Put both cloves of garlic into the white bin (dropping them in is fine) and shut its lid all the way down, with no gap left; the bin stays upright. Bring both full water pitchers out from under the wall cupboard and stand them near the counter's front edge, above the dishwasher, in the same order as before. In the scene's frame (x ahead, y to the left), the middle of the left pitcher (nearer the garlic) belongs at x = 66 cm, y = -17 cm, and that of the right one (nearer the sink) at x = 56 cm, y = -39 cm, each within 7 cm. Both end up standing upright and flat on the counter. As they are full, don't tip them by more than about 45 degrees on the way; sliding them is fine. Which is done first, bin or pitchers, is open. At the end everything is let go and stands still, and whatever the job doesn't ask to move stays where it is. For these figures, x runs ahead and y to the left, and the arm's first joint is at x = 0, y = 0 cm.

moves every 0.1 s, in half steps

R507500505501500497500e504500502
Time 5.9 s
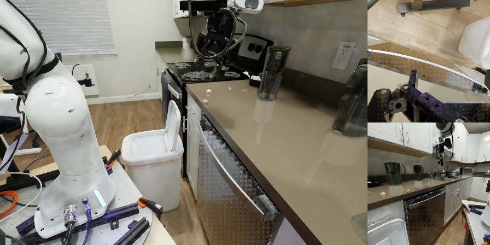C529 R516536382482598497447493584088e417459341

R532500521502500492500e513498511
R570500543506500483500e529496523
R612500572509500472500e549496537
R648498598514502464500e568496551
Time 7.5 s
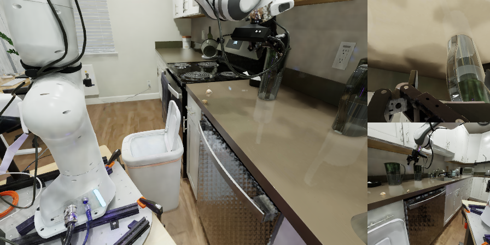C529 R586533435546584528446501584088e451465364

R521484509505502497500
R516486507
R515488505
R515490505
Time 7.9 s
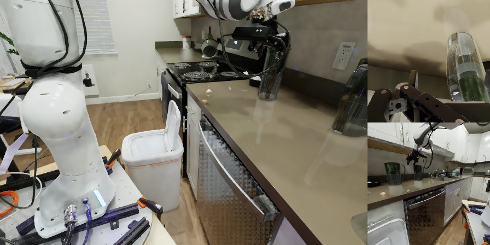C529 R586533436546584529447501584088e451465364

R515490505
R515490505
R515490505
R513492506
R512494505
R508496502
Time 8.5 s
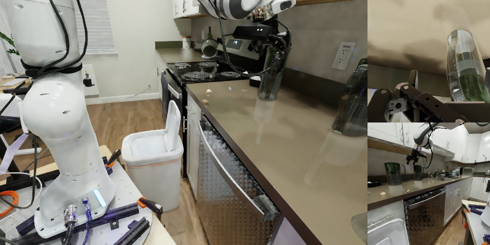C529 R587532436547583529447500585088e452465365

R507498501
R505498501
R505498501
R505498501
R505498501
R505498501
R504498500
hold
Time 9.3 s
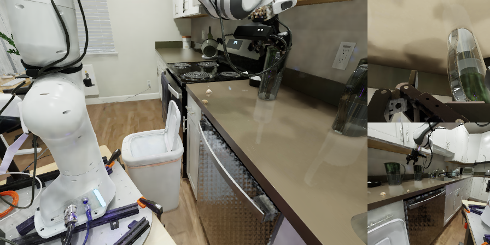C529 R588531436547583529447500585088e452465365

hold
hold
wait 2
R506520519500498500466
R512538537500496500466
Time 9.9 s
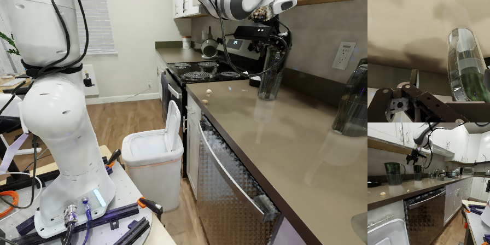C529 R588532437547583530447500585081e453466365

R524552551500496500469
R533556555500496500479
R538550550499496498488
R535538542
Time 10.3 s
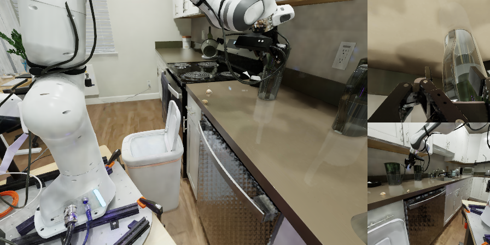C529 R592540443546583531445499584054e459469369

R531526535
R527516528
R523510524
R520508519
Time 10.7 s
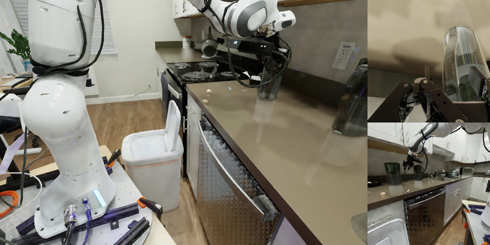C529 R596544446546583531445499584054e463472371

R517508518
R514508517
R514508517
R513508515
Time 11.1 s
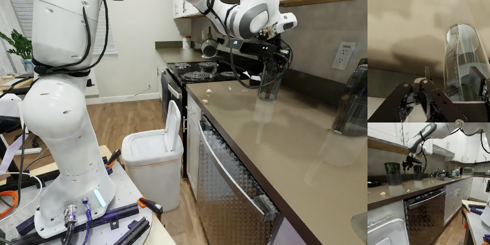C529 R599545448546583531445499584054e466474373

R510506513
R503502510
R500500509
R497498506
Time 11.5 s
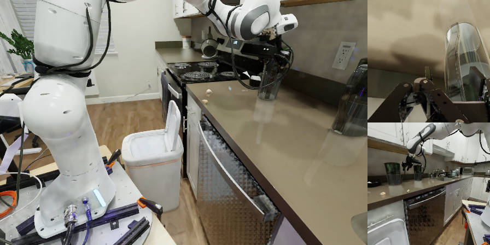C529 R600546449547583532445499583054e467475373

R497498506
R496500505
R496500505
R496500505
R496500505
R496500505
R498500504
hold
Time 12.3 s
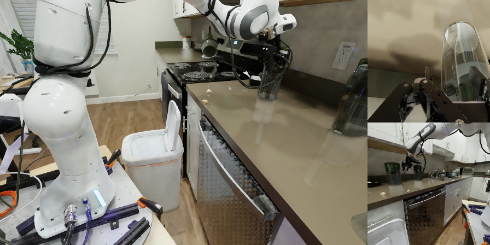C529 R599546450546583532445499583054e467475374

hold
R503500494
R503500494
R501500495
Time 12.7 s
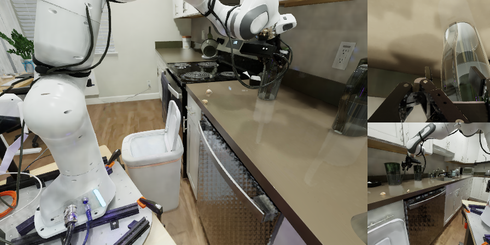C529 R599546450547583531445500583054e467475374

hold
hold
hold
R501500497498500501460
R501500497498500501460
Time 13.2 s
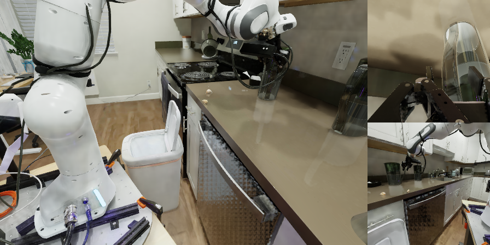C529 R599546450547583531445500583047e467475374

R499500498498500501460
R499502498498500501460
R499502498499500503468
R499502498499500503477
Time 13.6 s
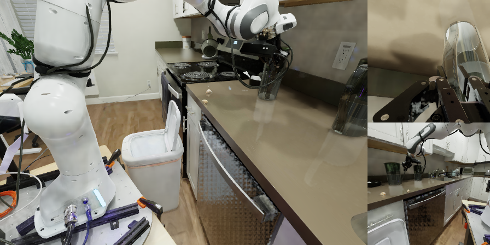C529 R599546450547583531445500583022e467475374

R499502498499500503478
R499502498499500503478
R499502498499500503478
hold
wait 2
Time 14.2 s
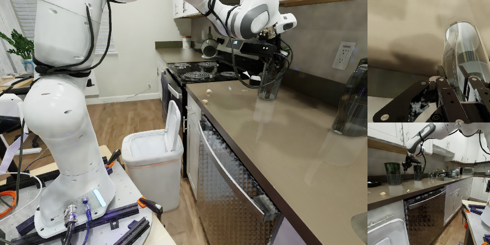C529 R599546450547583531445500583022e467475374

hold
R486496480
R475488464500502500490
R458488439
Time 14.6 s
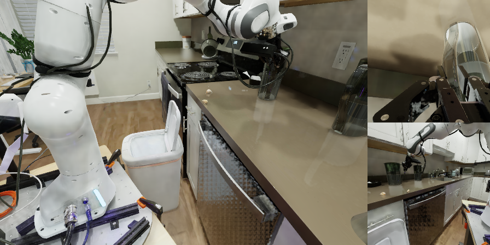C529 R599546449546583531445500584022e466475373

R442486414500506500490
R441486412
R432486401
R427486399501504497490
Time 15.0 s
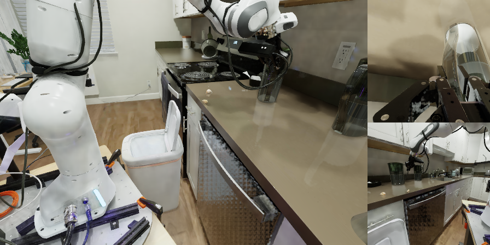C529 R595545440546584528448499585022e461471370

R433486414
R428486410501502495490
R426486406501502495490
R433486418501502493490
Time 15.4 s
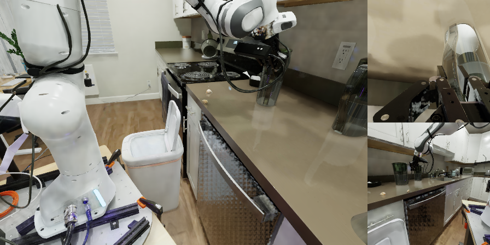C529 R589545430546585527451499587022e454466365

R429486412501502493490
R425486409502502492490
R434486420502502492490
R430486413501502493490
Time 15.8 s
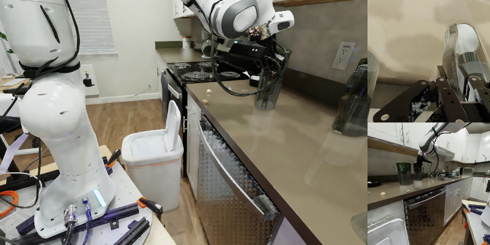C529 R582545421547585526453499588022e447463361

R427486408501504493490
R434486420501502493490
R433488418502504492490
R436488424502502492490
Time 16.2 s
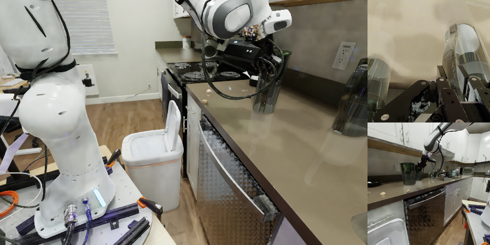C529 R576545411547585524456499590022e440461356

R441490428502502492490
R446490437502502492490
R452492444502502492490
R456494451502502492490
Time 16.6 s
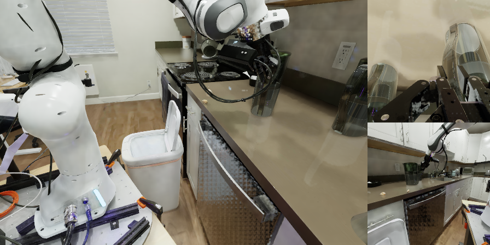C529 R571545404547585523457499590022e434459353

R461496456502502492490
R466498460501502493490
R467498461501502493490
R467500461501502493490
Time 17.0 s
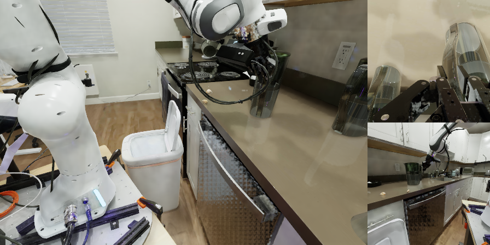C529 R569545402548585523458499591022e432459352

R467500461501502493490
R468502460501502493490
R471502466501500493490
R473502469501500493490
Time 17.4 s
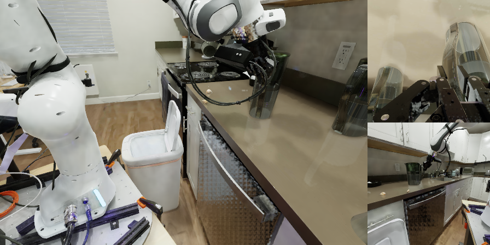C529 R568545400549584523459499591022e430459351

R477502472
R479502475
R479502475
R480502477
R480502477
R480502477
R480502477
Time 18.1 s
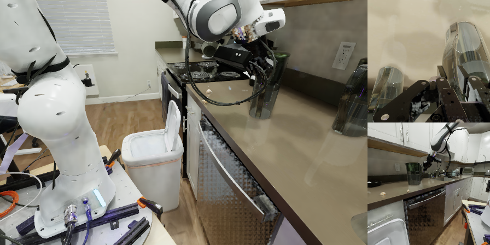C529 R568545400549584523459499591022e429459351

R480502477
R480502477
R483502482
R487502489
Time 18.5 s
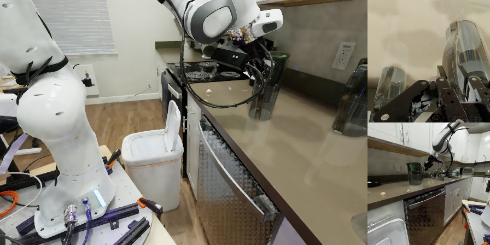C529 R566545397551583523460499592022e427459350

R494502497
R496502500
hold
hold
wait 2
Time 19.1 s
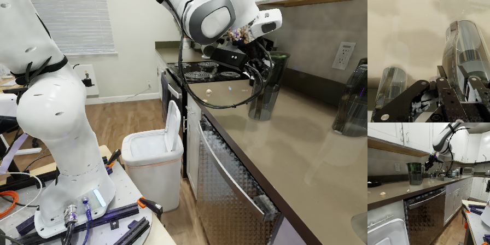C529 R565545396551583523460499592022e426459350

hold
hold
hold
hold
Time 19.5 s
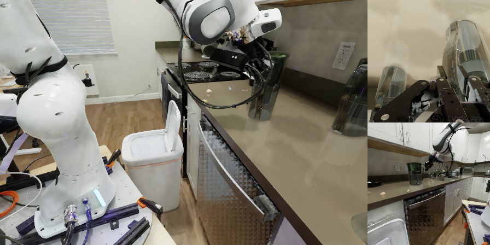C529 R565545396552582523459500591022e426459350

hold
hold
R498504501499500503533
R498504501499500503533
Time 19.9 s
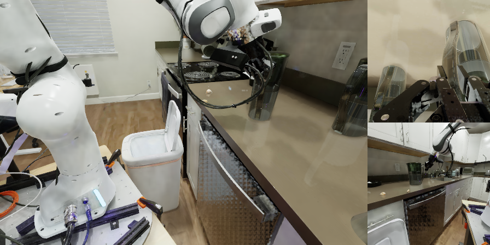C529 R565545396552583523458501591026e426459350

R498504501499500503533
R500500504501502502524
R501498506502504503516
R501498506504504502507
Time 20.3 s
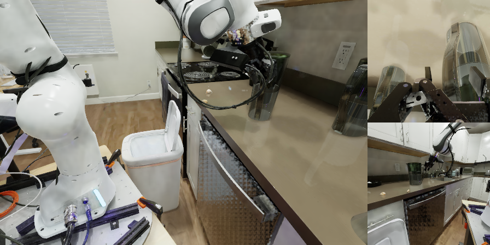C529 R565546396551583523457501590055e425459349

R501498506
R501498506
R501500506
R501500506
R501500506
R503500505
R503498505
R482486496
R464472489
R439450473502504503500
R419432459502506503500
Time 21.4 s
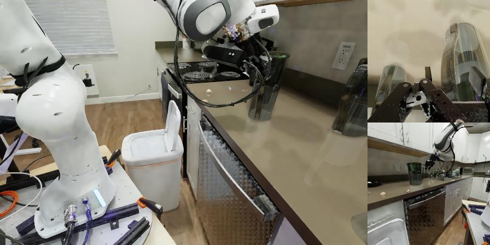C529 R561542394552582523457501590055e420459348

R418412445502510503500
R421398434501514502500
R437406437501514502500
R450418445499514503500
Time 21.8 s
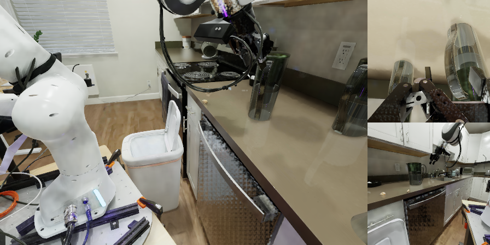C529 R552527385553582522460501592055e404461343

R467452466500512504500
R483480482500510504500
R494498494500508504500
R501506497499506505500
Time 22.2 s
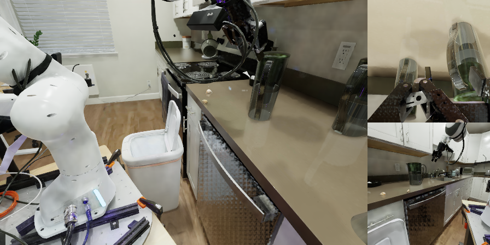C529 R548522382554582521462501593055e398463342

R503506498499506505500
R505504497500506504500
R505502497500506504500
R505502497500506504500
R505502497500506504500
R505502497500506504500
R505502497500506504500
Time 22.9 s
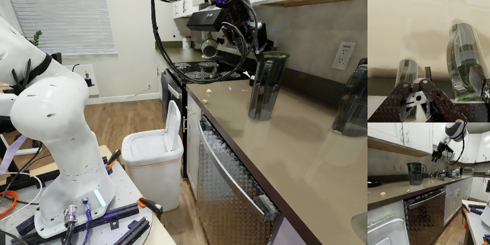C529 R548523382553582521463500593055e398463342

R505502497500506504500
R506500499
R507498501
R507496501
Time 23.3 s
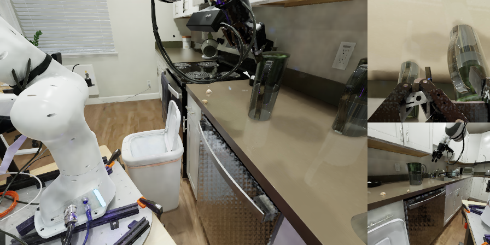C529 R547523382553583520465500594055e398463342

R508496502
R517494502e517494506
R541490500e538486515
R578486495498500501500e573478527
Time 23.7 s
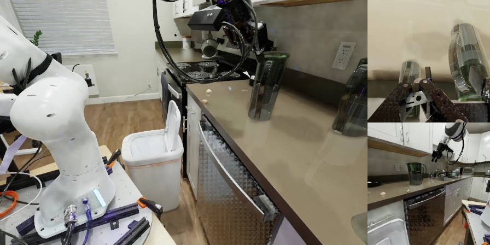C529 R549523382553583520465500594055e400462343

R620486492e613472541
R661492491e653470551
R692504490e687478554
R713520487e711490551
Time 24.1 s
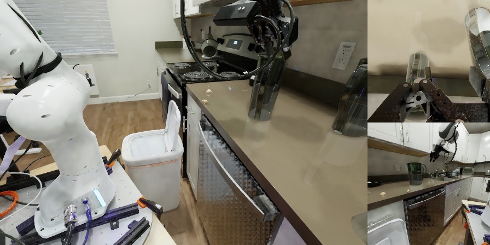C529 R567521378552583518467501594055e416459348

R722534482e719508541
R716546479e711524532
R698548480e692536522
R666544481502496496500e659540513
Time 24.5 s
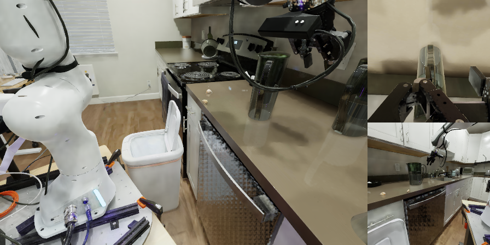C529 R593529373550585517467500594055e442461352

R625528489503496494500e614536506
R581508500505496493500e571524503
R550492511505496493500
R529484515504496491500
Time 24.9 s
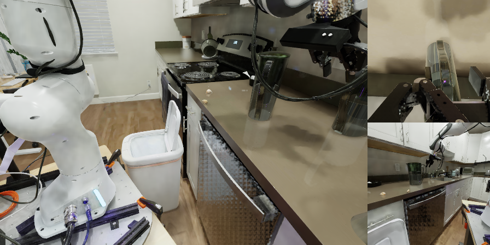C529 R604533370550585517467500594055e454464353

R518484515503496494500
R515488514503496494500
R514490513503496494500
R513492511503496494500
R513492511503496494500
R513492511503496494500
R513492511501496495500
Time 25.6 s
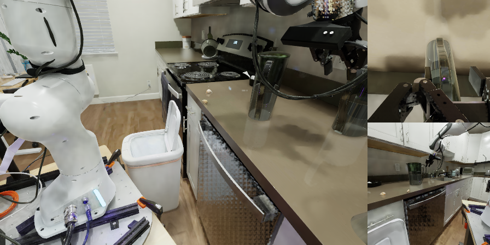C529 R605532371551584518467500594055e454465353

R513492511501496495500
R512494509501496495500
R512496509
R511496507
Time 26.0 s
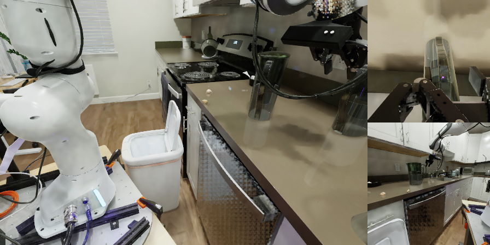C529 R605532371551584518466500594055e454465353

R511496507
R511496507
R511496507
R511496507
R510498506
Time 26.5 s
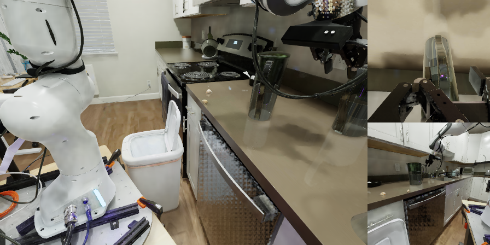C529 R605531372552583519465500594055e454465353

R509500504
R505500501
hold
hold
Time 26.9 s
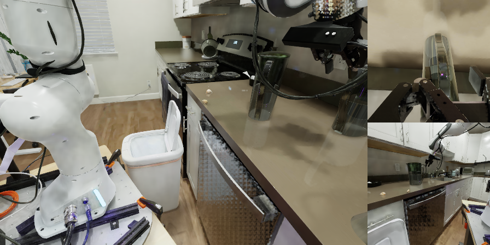C529 R606531372552583519465500594055e455465353

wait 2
R519518510
R538534518
R559550526
R567556529
R569552528
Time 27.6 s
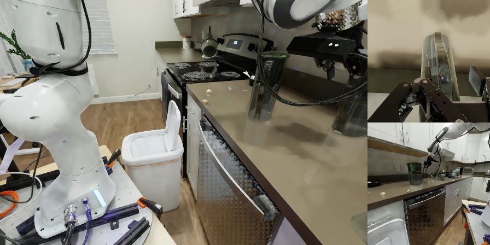C529 R612538375552583520464500593055e461468354

R560542525
R548526519
R539516517
R533510513
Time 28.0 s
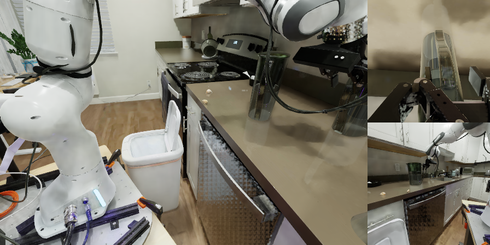C529 R619543378552583520463500593055e469473355

R528508512
R525508511
R522510510
R520510511
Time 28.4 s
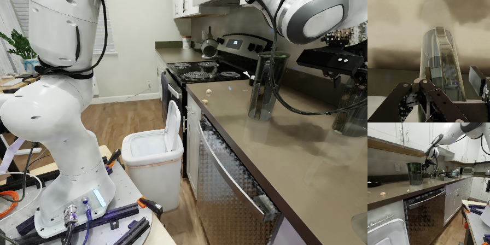C529 R622545379552583521463500593055e472475355

R519510510
R517508509
R511506507
R507502505
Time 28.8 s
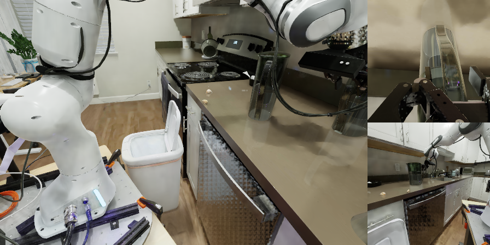C529 R625546379552583521463500593055e474476356

R505500504
hold
hold
hold
